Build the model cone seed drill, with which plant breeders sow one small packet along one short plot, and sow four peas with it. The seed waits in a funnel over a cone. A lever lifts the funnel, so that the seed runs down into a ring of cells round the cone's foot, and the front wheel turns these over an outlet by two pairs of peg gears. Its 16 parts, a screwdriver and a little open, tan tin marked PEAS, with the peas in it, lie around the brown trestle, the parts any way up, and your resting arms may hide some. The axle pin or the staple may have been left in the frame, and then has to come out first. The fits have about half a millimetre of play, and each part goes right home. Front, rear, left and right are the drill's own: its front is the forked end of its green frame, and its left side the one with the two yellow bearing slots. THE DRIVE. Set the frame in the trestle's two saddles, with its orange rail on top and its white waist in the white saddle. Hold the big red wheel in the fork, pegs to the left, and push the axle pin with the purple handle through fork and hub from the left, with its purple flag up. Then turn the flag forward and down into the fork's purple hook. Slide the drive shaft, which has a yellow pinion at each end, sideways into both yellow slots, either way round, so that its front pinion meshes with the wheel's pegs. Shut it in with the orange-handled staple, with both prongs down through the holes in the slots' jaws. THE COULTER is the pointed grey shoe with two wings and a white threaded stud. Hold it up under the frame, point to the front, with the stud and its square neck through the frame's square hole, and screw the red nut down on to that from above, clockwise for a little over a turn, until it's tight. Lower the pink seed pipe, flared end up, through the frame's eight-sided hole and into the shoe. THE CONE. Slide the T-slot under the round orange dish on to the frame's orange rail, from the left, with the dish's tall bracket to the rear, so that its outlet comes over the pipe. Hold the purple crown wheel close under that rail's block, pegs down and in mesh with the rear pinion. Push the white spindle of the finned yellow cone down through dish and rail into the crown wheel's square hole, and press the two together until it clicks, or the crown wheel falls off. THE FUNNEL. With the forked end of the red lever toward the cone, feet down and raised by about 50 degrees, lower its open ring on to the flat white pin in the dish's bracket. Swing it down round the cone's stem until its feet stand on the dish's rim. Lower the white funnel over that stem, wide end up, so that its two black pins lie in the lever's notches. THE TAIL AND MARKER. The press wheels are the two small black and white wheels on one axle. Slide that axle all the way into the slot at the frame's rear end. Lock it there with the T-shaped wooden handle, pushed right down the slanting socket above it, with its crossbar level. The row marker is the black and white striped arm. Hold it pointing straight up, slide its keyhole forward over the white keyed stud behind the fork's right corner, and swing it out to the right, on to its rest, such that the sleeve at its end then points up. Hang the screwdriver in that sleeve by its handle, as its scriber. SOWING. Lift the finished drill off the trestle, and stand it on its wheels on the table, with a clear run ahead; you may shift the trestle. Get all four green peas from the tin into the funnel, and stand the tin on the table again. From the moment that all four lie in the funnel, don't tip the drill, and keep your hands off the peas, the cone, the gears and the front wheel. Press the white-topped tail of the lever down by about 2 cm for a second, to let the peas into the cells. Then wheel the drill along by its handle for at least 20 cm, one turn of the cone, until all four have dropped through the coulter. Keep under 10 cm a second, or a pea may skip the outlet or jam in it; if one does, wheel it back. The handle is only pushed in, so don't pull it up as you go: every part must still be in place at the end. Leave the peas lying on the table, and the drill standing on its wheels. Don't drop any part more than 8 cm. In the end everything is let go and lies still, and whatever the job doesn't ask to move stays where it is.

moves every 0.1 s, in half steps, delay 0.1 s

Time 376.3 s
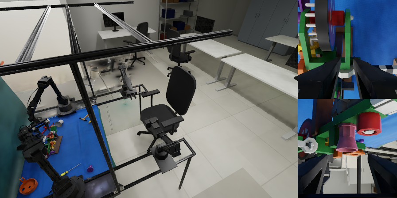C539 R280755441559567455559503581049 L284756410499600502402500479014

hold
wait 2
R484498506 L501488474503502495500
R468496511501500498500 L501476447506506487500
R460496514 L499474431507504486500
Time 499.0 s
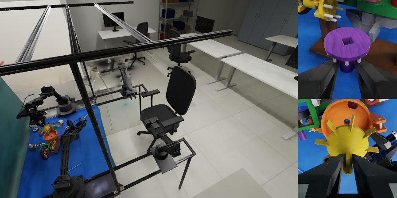C539 R294725435500600501497499600009 L304778443426527438437503577018

L493454501506500505490
L493454501506500505490
L493464501
L496480500
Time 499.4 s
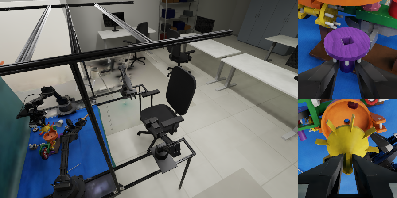C539 R294725435500600501497499600009 L303773443426527439437500577018

L498490499
L500496500
hold
hold
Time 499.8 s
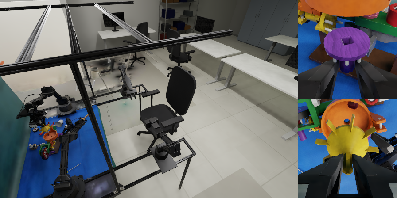C539 R294725435500600501497499600009 L303772443426527439437500577018

hold
R501510494498494499492 L492502494
R503516488494486499492 L483502490500498500490
R502524490494482499492 L476502486
R502526496496480498492 L476502486499496502490
R500528500498480499492 L477504487
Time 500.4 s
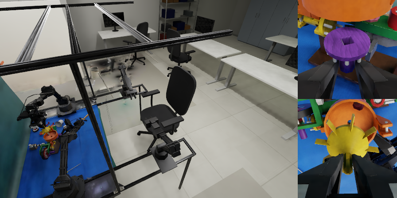C539 R295729434500600499489501599009 L300772441426526438435500576018

R500530500500480500492 L480502491
R500520500500486500492 L487502494
R499514502502490501492 L489500495
R498512504502492501492 L490500493
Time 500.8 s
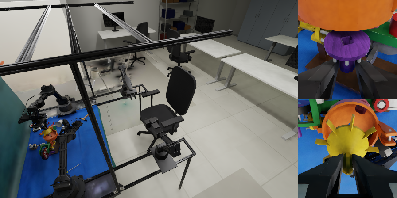C539 R295733434500600499481501598009 L298773440427526437435500576018

R499512506502492501492 L490500493
R498508504500494500492 L487500494
L486498491
L486498491
